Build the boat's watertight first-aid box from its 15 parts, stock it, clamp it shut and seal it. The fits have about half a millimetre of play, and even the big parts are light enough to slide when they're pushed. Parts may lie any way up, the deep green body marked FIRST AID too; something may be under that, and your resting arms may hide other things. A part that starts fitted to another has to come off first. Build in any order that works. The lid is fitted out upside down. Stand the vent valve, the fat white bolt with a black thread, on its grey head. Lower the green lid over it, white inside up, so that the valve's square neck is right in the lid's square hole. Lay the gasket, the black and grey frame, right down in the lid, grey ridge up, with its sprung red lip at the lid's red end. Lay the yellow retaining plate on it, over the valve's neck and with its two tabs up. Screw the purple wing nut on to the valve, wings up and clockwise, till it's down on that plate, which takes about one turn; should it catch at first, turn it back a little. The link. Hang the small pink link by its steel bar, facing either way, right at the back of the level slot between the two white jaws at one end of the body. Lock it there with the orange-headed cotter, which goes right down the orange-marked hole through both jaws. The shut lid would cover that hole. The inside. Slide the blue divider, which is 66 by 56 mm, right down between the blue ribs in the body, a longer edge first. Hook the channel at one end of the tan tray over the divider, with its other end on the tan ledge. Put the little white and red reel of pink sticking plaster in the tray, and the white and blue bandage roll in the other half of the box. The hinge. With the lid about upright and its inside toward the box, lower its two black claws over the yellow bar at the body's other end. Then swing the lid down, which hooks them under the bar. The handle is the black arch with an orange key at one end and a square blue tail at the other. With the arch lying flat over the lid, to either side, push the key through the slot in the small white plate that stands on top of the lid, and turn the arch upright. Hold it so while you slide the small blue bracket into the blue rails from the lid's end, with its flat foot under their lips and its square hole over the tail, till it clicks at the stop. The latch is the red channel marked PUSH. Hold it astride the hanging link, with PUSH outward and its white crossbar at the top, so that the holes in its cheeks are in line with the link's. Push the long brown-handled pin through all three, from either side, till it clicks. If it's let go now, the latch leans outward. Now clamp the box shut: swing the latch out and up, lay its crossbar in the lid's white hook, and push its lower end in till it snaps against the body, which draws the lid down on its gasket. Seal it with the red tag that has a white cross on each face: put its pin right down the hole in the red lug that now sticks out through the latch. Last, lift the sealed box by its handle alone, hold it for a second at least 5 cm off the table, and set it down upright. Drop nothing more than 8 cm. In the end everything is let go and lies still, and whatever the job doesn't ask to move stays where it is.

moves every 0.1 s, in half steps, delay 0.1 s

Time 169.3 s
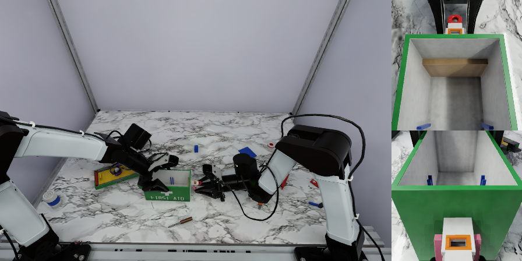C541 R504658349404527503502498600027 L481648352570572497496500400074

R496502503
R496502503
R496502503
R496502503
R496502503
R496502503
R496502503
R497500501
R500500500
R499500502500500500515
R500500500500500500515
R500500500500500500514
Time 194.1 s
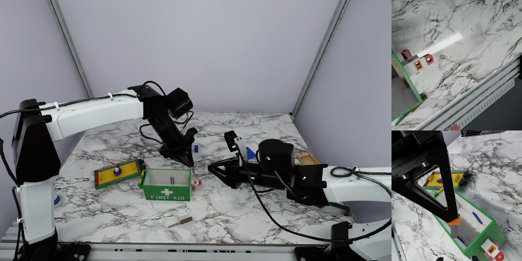C541 R516619343417533545556543571019 L500624348549585479581447474006

R581494543505516471500 L502480514532476517495
R583484540506516474500 L497480521533474518495
R586480534504516473500 L497480525536472517495
R590484530503516470500 L496478527537472515495
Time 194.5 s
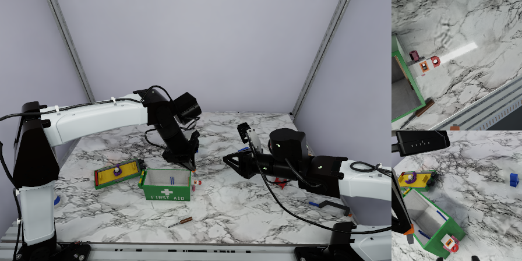C541 R529618351427542554567535565019 L501626346541591491587458473006

R592486520501514470500 L496482527537472515495
R595490515501514470500 L498482528538472514495
R597494506499514471500 L497484530538472514495
R598494498497514470500 L499488530539470512495
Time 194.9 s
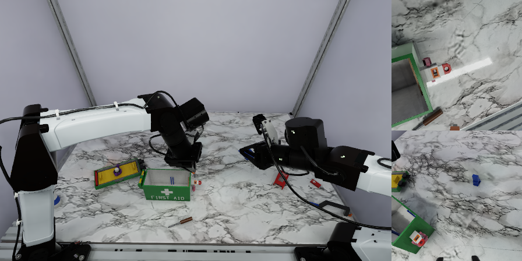C541 R543614355437548561577526558019 L501627346532595505592470475006

R597492491497514470500 L501492531540470515495
R597492487496514471500 L502498532540470515495
R598496476494512471500 L502508532540470515495
R599498470491512472500 L502516532539470516495
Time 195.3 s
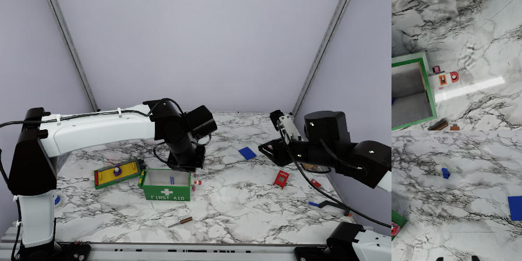C541 R557611355449555566584517551019 L502628345524595520596481479006

R595500464491512472500 L500518533539470516495
R591502455489510472500 L500522533539472516495
R587504448487510472500 L500524533540472515495
R583506447486510473500 L501520531539474512495
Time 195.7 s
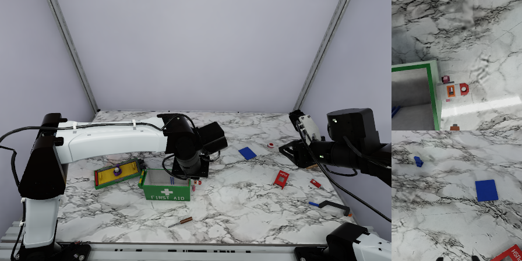C541 R574609350463562569590507542019 L502634346510593535599494486006

R575508445487508476500 L501526531534476507495
R568510442486508478500 L499532530529480505495
R517516470487496489500 L497522530523484502495
R469518496490484502500 L494512526519488502495
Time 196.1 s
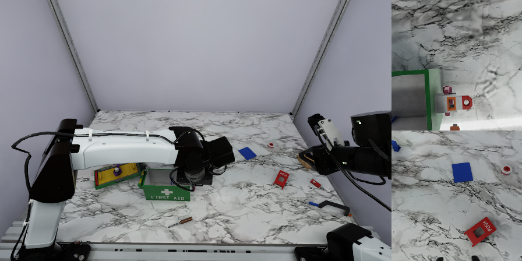C541 R583608344471566569593501537019 L503639346505590542600498491006

R458516509493484505500 L495500524517490502495
R435518520494480513500 L494496522515492501495
R421520526496478518500 L491496518514492502495
R403524531498474523500 L491496518513492502495
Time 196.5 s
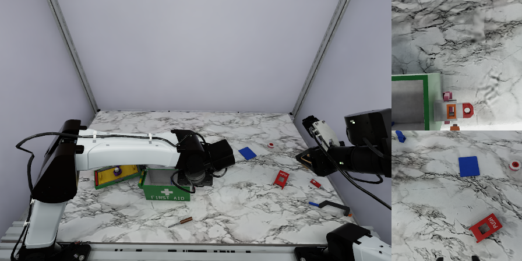C541 R579610344467568565590503543019 L503640347505589544600498492006

R423522525497482521500 L490496515513492502495
R422518520496482522500 L492498512508496502495
R414514517497480525500 L497498507506498501495
R398522513496476527500 L498496504
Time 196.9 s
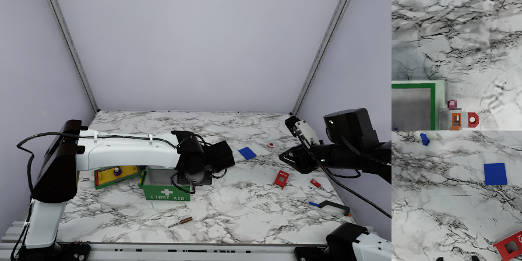C541 R568613348456567560586510551019 L502640349503587549600499495006

R418524509494480522500 L502496501
R419524503494480522500
R415518497495478524500
R401522490494474526500
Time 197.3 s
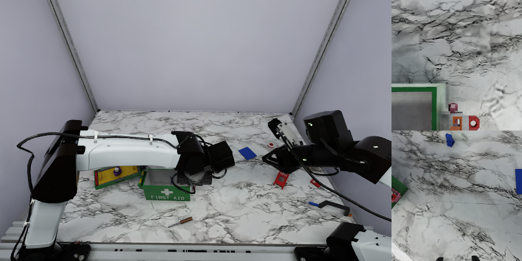C541 R557617349446566552579518558019 L502640349503587550600500496006

R420520491494478522500
R423520485494480522500
R427520481494480522500
R425518475494478522500
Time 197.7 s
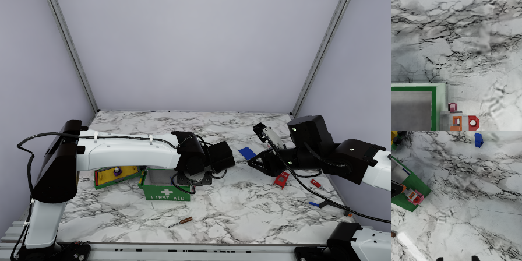C541 R546621348437563545572526565019 L502640349503587550600500496006

R432520476493480519500
R449516482494486517500
R456512481495486515500
R462512482494488513500
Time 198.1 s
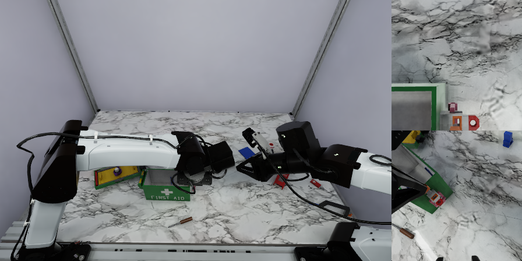C541 R537624345430560538564532570019 L502640349503587550600500496006

R467512482495488511500
R470516479494488508500
R475516479494490508500
R474516481494490508500
